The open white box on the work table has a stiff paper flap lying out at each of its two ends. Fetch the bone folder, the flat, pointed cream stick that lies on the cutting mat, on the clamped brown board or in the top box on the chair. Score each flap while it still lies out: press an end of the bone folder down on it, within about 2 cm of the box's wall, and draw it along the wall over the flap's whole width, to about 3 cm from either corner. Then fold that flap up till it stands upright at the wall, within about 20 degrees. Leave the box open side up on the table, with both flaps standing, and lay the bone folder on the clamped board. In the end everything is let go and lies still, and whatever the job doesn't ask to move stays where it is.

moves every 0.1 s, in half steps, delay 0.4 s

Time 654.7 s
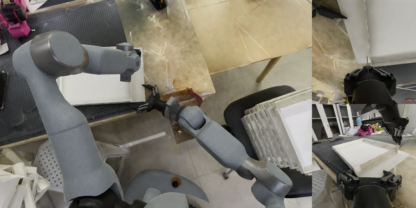C574 R478779344422538549557510582103e597728244 L477770391501584554400496508005e443629314

R506512498 L505504462
R506512498 L505504462
R506512498 L505502462
R506512498 L505502462
R506512498 L506502464
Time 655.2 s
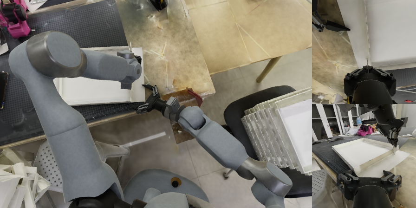C574 R478779344422538549557510582103e597728244 L477771383500584554400495507005e441628313

R506512498 L505500466
R506512498 L505500466
R506512498 L505500466
R506512498 L505500466
R506512498 L505500468
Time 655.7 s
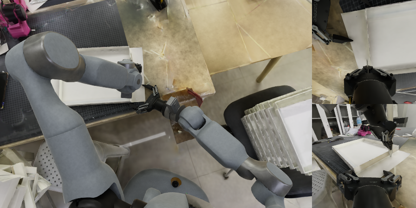C574 R478779344422538549557510582103e597728244 L478771374500584554400495508005e440627313

R506512498 L505500468e486506497
R506512498 L505498468e482508496
R506512498 L507498468
R506512498 L508498469
R506512498 L507498472
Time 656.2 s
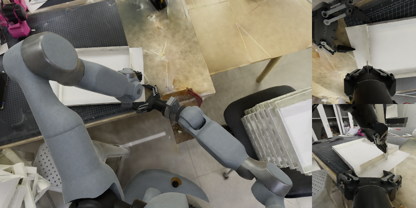C574 R478779344422538549557510582103e597728244 L478771366500585553400495508005e440626312

R506512498 L507498472
R506512498 L507496472e480512497
R506512498 L505498473e475516494
R506512498 L507498474
R506512498 L509498471
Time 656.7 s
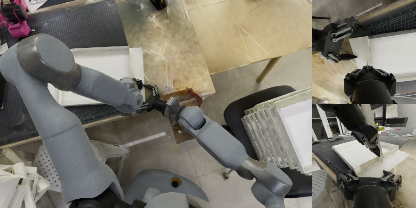C574 R478779344422538549557510582103e597728244 L479772357500585553400496508004e437627311

R506512498 L506498470
R506512498 L506498470e475520496
R506512498 L505498473e468526495
R506512498 L507498472
R506512498 L506498470
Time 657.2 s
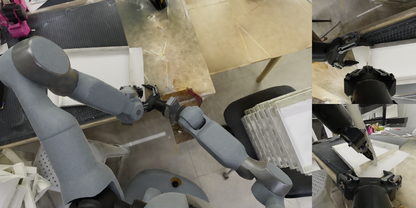C574 R478779344422538549557510582103e597728244 L479772349500585553400496508004e434629311

R506512498 L506498470e477524496
R506512498 L505500473e470532494
R506512498 L507500472
R506512498 L506498483
R506512498 L505498496e490510497
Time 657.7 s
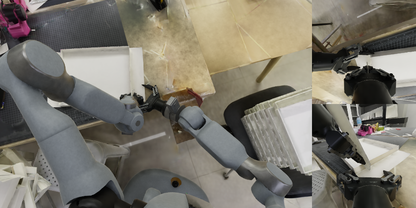C574 R478779344422538549557510582103e597728244 L480772340500585553400495508004e430633310

R506512498 L503498503e490508497
R506512498 L502498506
R506512498 L502498506
R506512498 L502498506
R506512498 L502498506
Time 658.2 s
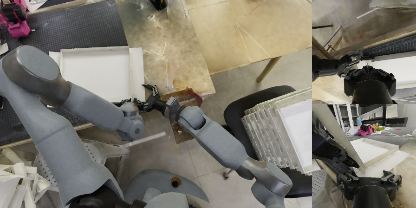C574 R478779344422538549557510582103e597728244 L480772335500585553400495508004e426637309

R506512498 L502498506
R506512498 L501500504
R506512498 L501500504
R506512498 L501500504
R506512498 L501498504
R506512498 L501498504
R506512498 L499504503
R506512498 L494508500
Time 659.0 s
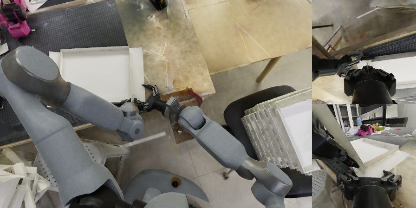C574 R478779344422538549557510582103e597728244 L480772335500585553400496508004e425638309

R506512498 L494508500e480520492
R506512498 L494506500e480518492
R506512498 L496506499
R506512498 L496506501
R506512498 L496506501
R506512498 L496506499
R506512498 L496506499
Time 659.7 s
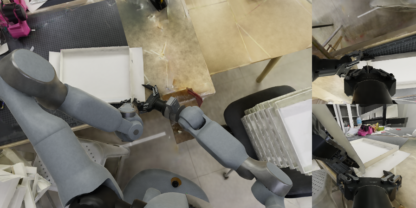C574 R478779344422538549557510582103e597728244 L480772335501584554400496508004e423639308

R506512498 L496506499
R506512498 L496506499
R506512498 L496506499
R506512498 L496506499
R506512498 L496504499
R506512498 L496504499
R506512498 L492490503
R506512498 L491474505
R506512498 L492472548e456496467
R506512498 L496478589e462500471
R506512498 L493484615
R506512498 L495486619
R506512498 L492490618
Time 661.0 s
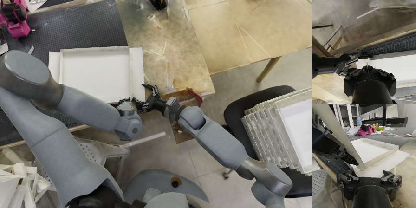C574 R478779344422538549557510582103e597728244 L479770337501585552400496509004e421638306

R506512498 L493490620
R506512498 L490496619
R506512498 L489498617
R506512498 L491504614
R506512498 L491510614
